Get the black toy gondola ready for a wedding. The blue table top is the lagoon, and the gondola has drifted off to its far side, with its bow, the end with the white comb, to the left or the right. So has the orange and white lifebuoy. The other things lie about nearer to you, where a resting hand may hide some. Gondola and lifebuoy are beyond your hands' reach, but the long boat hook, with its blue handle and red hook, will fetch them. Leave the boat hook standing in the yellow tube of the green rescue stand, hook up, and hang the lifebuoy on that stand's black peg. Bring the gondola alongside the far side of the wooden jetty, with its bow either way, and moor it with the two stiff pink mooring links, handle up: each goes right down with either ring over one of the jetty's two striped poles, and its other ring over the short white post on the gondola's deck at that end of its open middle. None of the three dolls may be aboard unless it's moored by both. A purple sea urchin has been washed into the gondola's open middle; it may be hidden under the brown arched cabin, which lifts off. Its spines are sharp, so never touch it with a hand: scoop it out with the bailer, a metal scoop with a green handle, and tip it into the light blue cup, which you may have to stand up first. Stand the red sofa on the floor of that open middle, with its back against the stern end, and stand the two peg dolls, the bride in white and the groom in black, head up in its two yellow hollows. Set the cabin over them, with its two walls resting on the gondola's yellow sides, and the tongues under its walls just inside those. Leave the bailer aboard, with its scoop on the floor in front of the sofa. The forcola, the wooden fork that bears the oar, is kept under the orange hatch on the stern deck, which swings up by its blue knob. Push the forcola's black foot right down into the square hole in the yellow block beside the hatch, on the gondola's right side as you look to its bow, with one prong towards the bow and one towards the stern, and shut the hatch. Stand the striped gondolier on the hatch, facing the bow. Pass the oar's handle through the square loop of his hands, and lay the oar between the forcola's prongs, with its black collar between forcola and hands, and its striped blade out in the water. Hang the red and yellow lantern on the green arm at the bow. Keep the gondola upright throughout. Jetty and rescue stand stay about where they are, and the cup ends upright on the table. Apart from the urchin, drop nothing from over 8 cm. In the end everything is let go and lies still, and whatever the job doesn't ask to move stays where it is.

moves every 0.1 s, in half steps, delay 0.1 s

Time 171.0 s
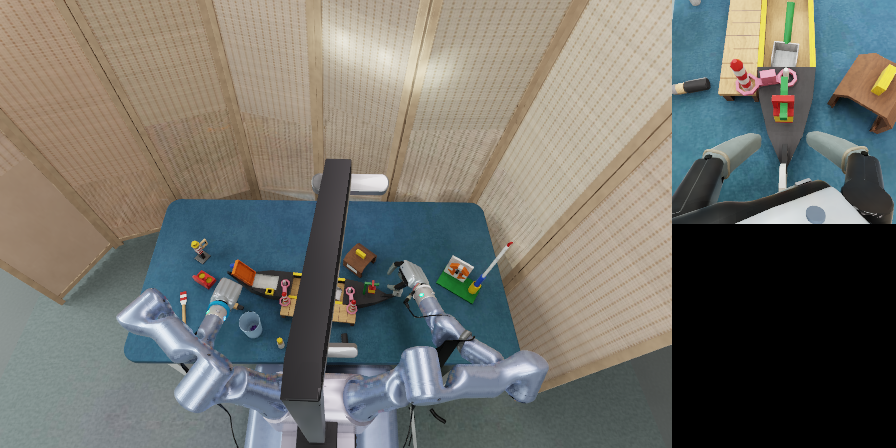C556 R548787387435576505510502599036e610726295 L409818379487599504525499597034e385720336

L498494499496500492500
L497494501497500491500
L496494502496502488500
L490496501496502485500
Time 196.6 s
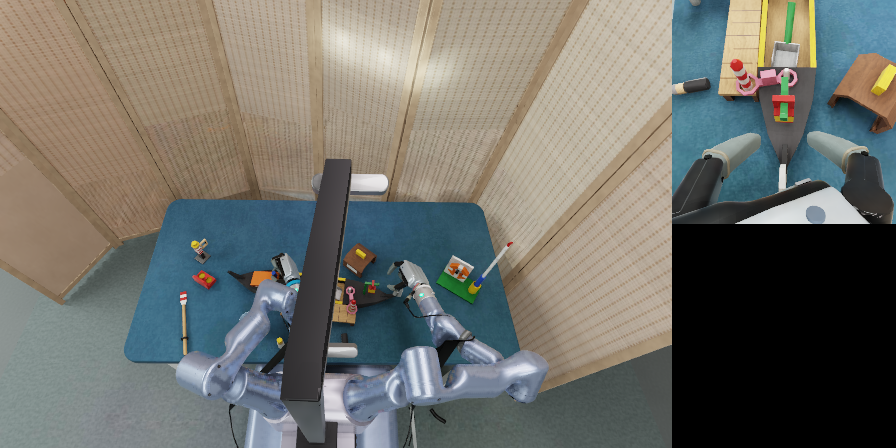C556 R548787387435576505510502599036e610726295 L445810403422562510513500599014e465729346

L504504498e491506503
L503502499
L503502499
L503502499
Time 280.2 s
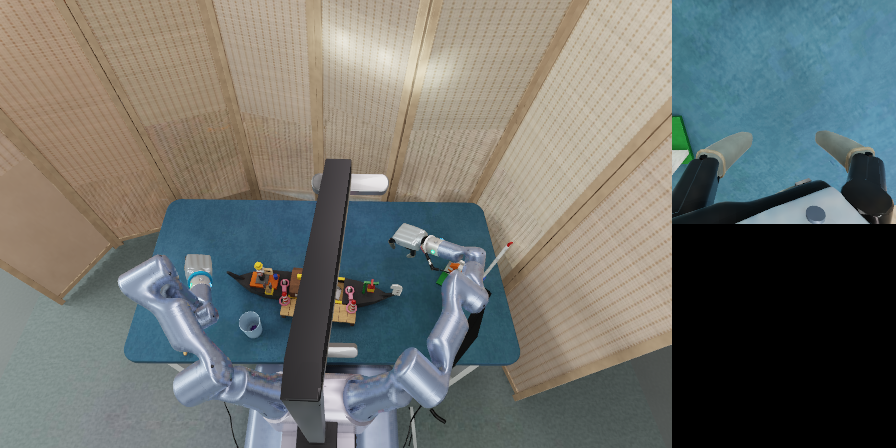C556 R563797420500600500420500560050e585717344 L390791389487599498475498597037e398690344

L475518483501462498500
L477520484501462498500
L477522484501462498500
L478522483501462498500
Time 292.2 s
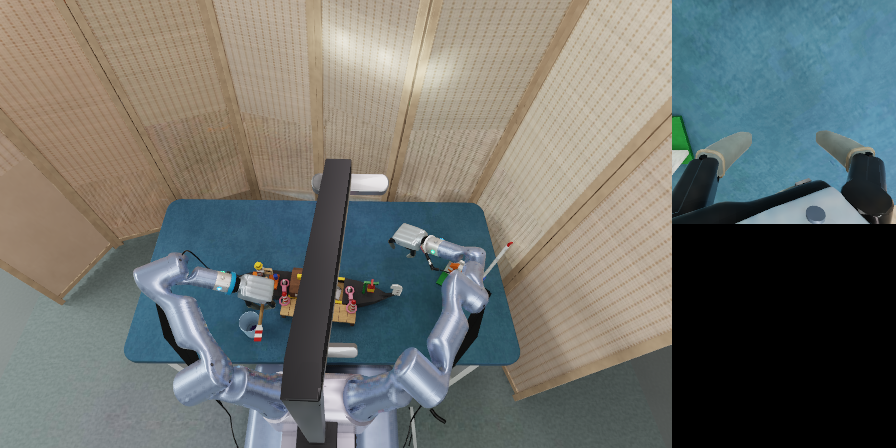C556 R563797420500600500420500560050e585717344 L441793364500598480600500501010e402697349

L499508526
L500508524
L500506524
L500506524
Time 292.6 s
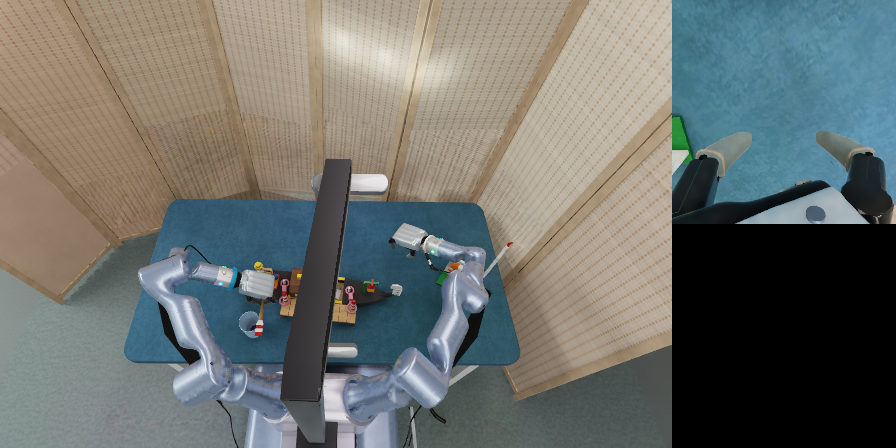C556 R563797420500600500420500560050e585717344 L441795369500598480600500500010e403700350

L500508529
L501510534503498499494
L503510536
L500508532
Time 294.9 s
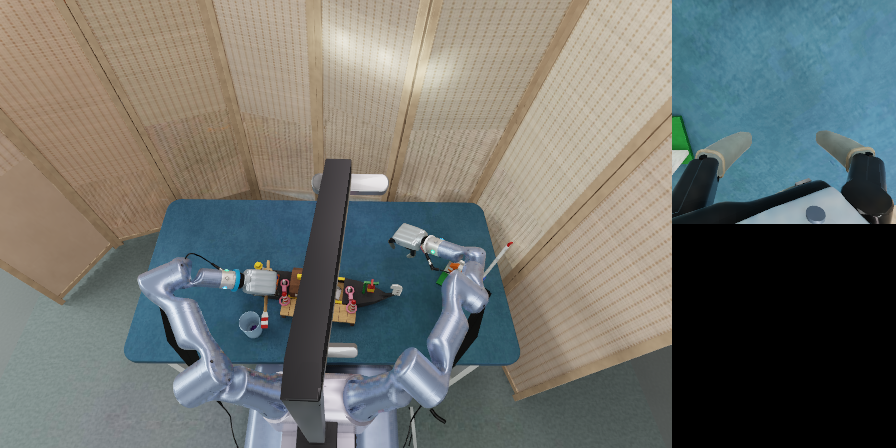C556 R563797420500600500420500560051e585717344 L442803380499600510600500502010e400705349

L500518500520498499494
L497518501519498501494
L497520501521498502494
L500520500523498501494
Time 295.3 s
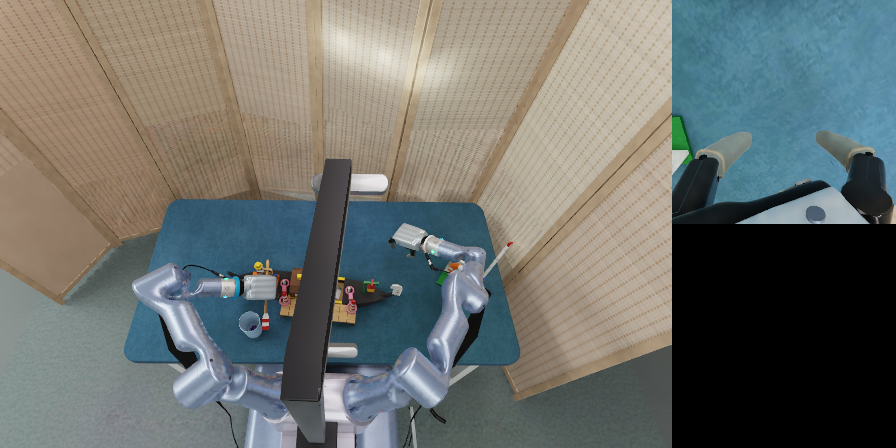C556 R563797420500600500420500560051e585717344 L441807381499597526600501502010e397707347

L501518498519498501494
L501516498516498498494
L501514503516498498494
L500516500516498498494
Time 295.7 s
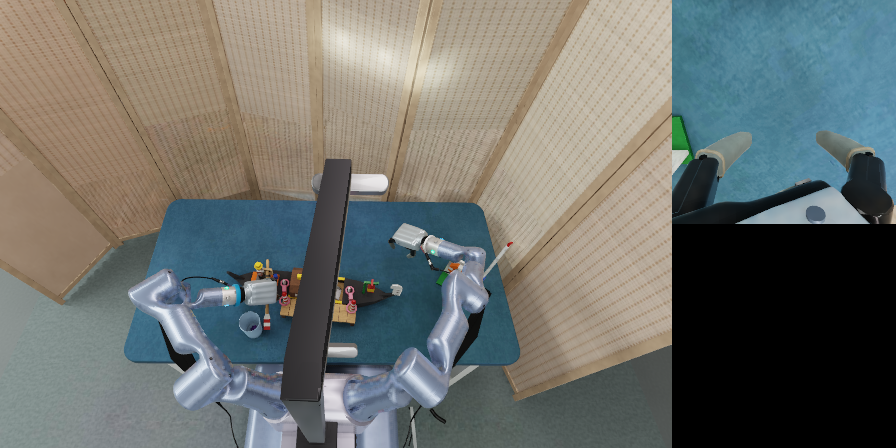C556 R563797420500600500420500560051e585717344 L441810382498592540600501502010e394711345

L500510500510498499494
L500512500512500501494
L499512504516500501494
L500512500512498501494
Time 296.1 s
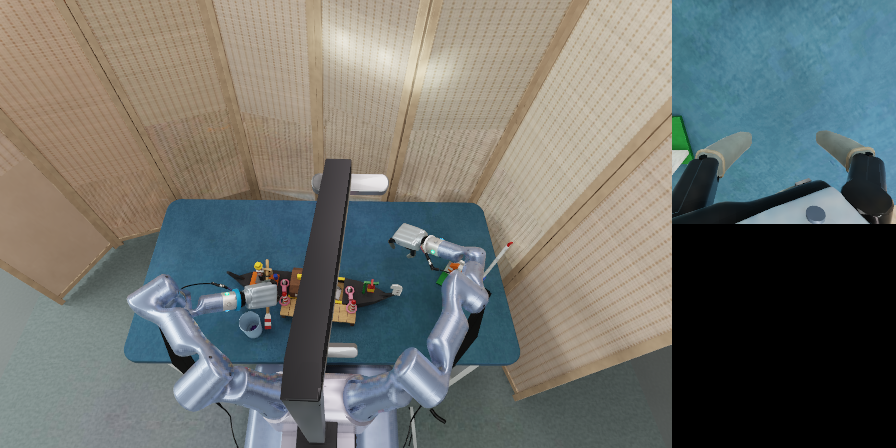C556 R563797420500600500420500560051e585717344 L441811383498586550600501502010e392715343

L500506500
hold
hold
hold
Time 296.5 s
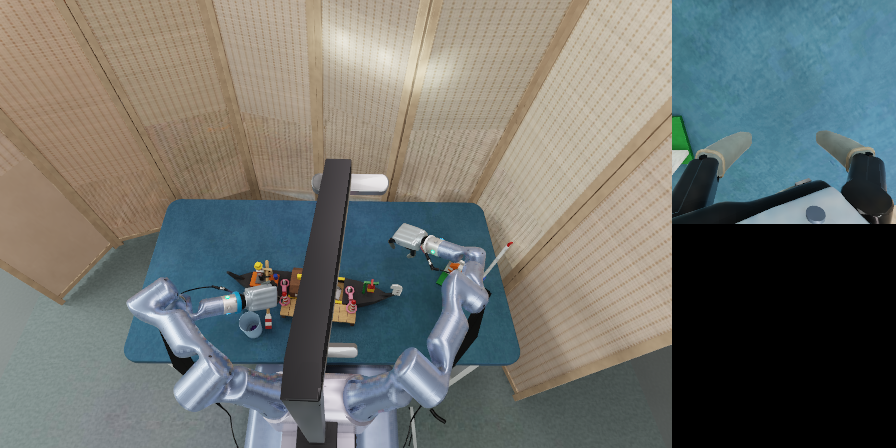C556 R563797420500600500420500560051e585717344 L441813383498585553600501503010e391717342

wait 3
L501500498500500500520
L501500498500500500520
L500500500500500500513
L497500501500500500505
hold
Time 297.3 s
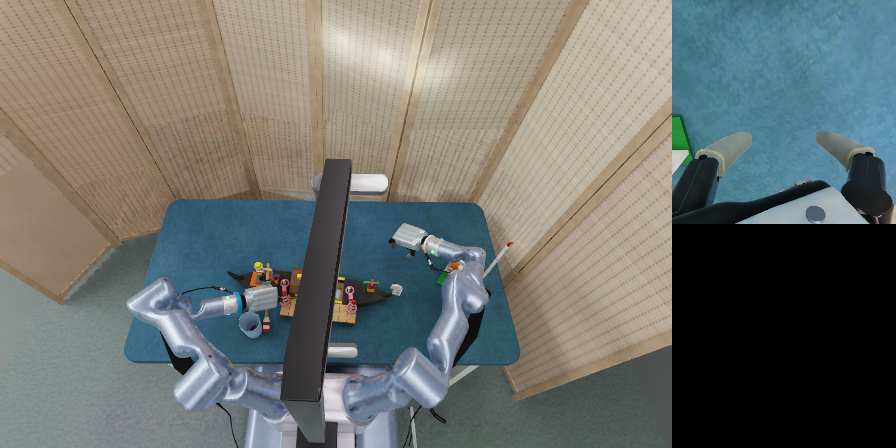C556 R563797420500600500420500560051e585717344 L442813383498585553600501503020e391717342

hold
hold
L501484496
L499466490
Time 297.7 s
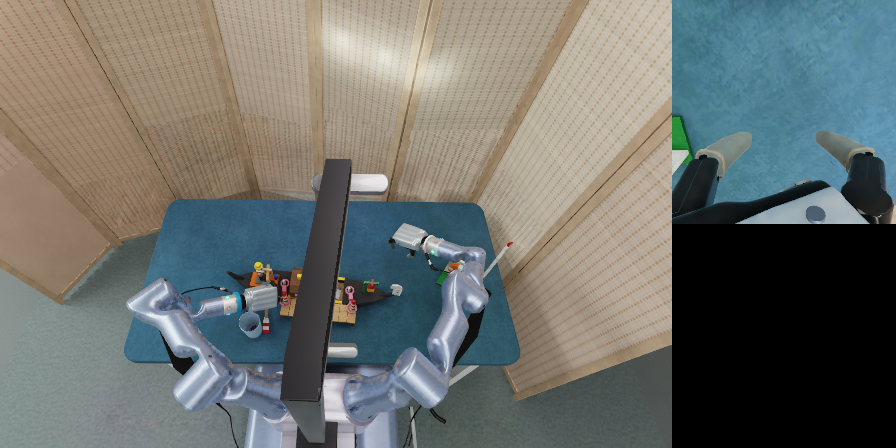C556 R563797420500600500420500560051e585717344 L442812383498585553600500503020e390716342

L497442483
L493428478
L471422471
L450422467
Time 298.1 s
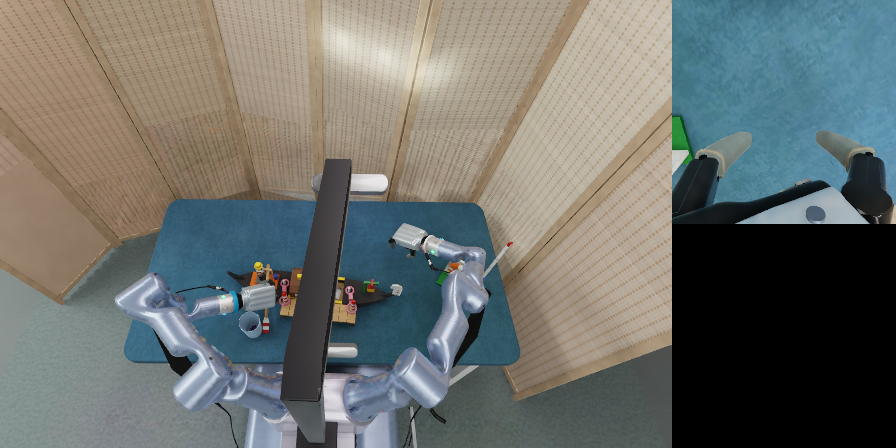C556 R563797420500600500420500560051e585717344 L441801379498585553600500503020e388706340

L437440472
L436454481
L441468487
L438474495
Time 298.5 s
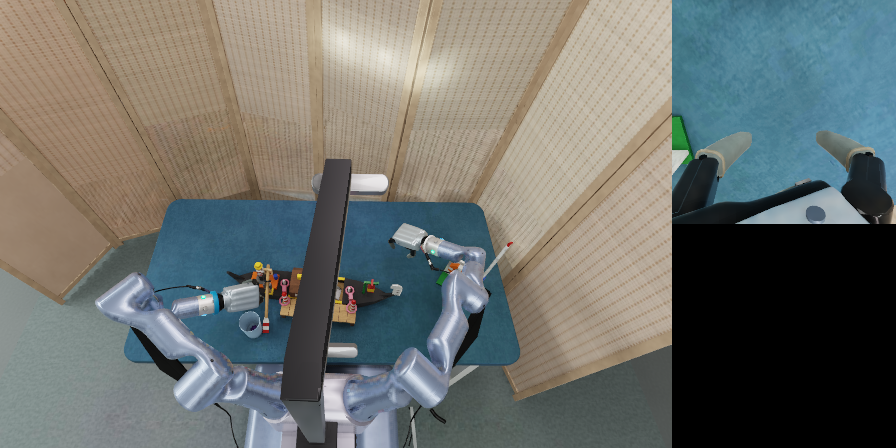C556 R563797420500600500420500560051e585717344 L429789374498585553600500503020e385695335

L432480500
L431484502
L455488499
L465490498
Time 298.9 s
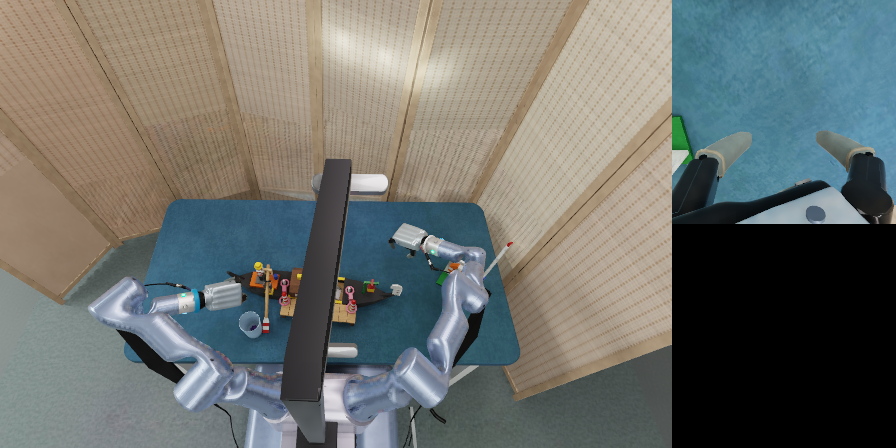C556 R563797420500600500420500560051e585717344 L417786374498585553600500503020e383695332

L467492499
L466494501
L474496499
L479496498
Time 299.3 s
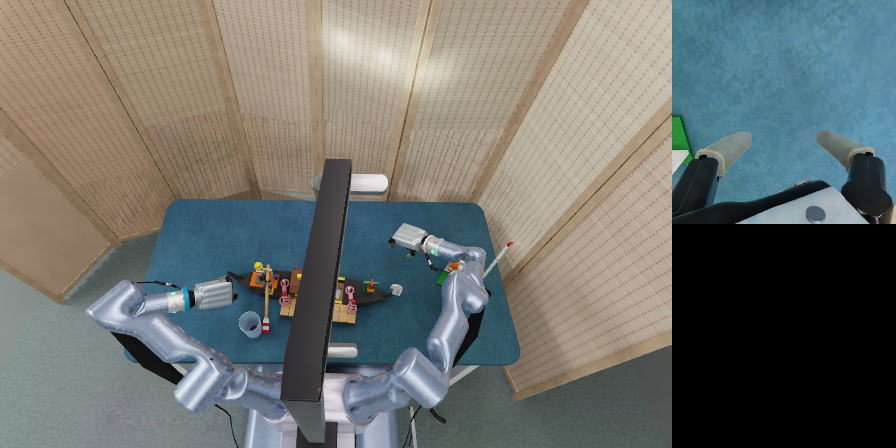C556 R563797420500600500420500560051e585717344 L411784374498585553600501503020e382696331

L483496496
L485498497
L484498499
L486498500
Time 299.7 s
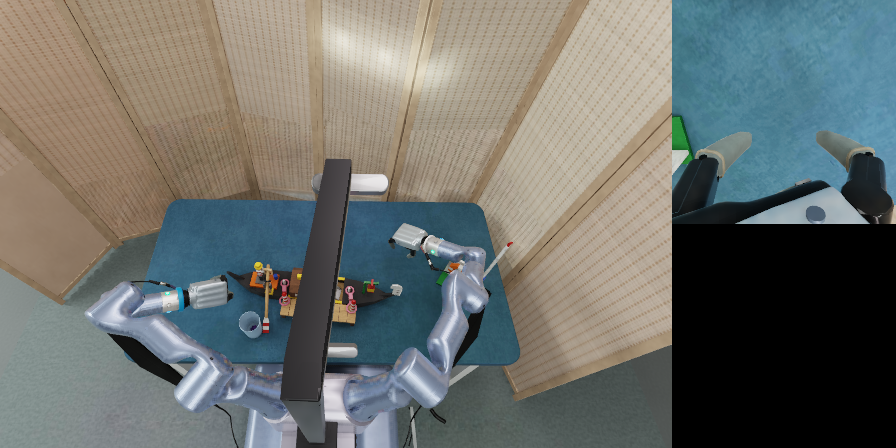C556 R563797420500600500420500560051e585717344 L407783374498585553600500503021e381697330

L487498498
L491500499
L497500498
hold
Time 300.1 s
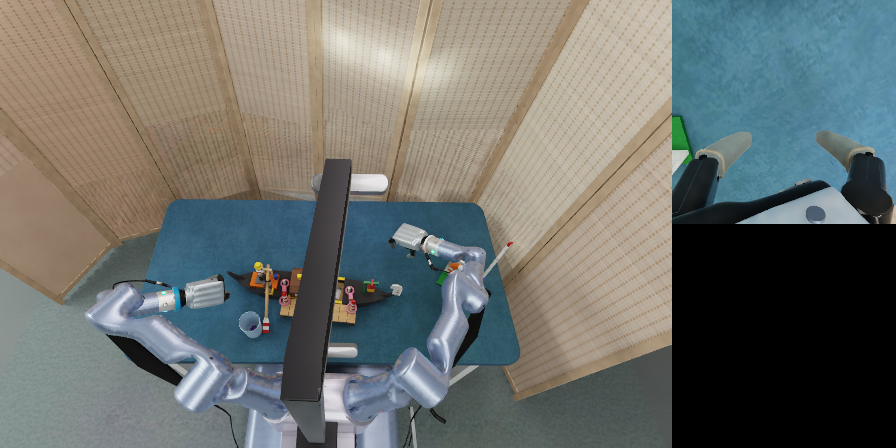C556 R563797420500600500420500560051e585717344 L405783374498585553600501503021e381698330

hold
hold
hold
hold
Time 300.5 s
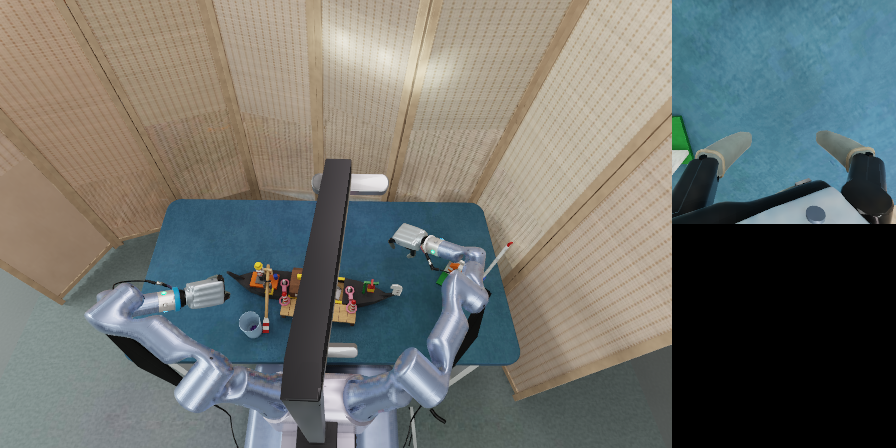C556 R563797420500600500420500560051e585717344 L405783374498585553600500503021e381698330

hold
hold
hold
hold
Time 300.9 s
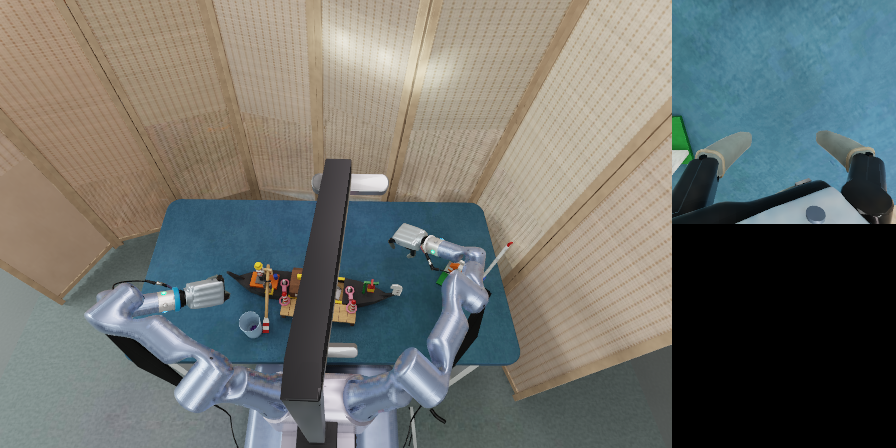C556 R563797420500600500420500560051e585717344 L405783374498585553600501503021e381698330

hold
hold
hold
hold
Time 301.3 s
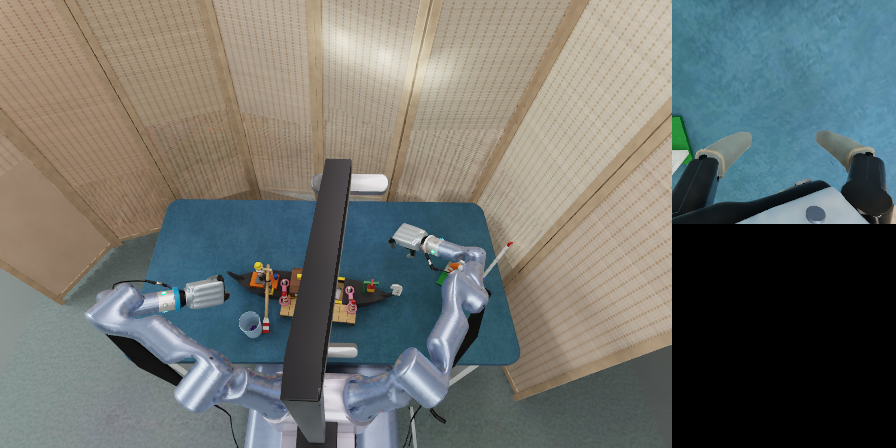C556 R563797420500600500420500560051e585717344 L405783374498585553600501503021e381698330

done
